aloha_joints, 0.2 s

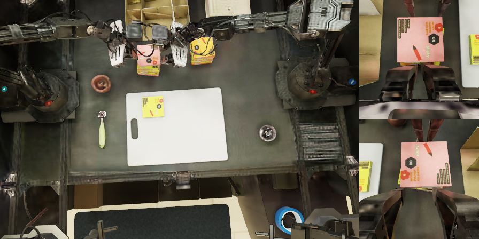R joints -16 17 13 25 25 -36, 105 51 95, -2 61 -79, 100 2 -1, 40. L joints 28 -12 46 -28 31 48, 116 149 93, -1 -50 -86, -100 -2 2, 4. Camera -312 13 1002, 20 -1 -98, -5 -100 0
[0.483, -0.205, 0.807, -0.491, 0.538, 0.829, 0.07, -0.285, 0.302, 0.232, 0.443, 0.432, -0.629, 0.70]

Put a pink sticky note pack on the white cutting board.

[0.369, -0.242, 0.790, -0.409, 0.514, 0.663, 0.06, -0.219, 0.230, 0.277, 0.369, 0.411, -0.519, 0.69]
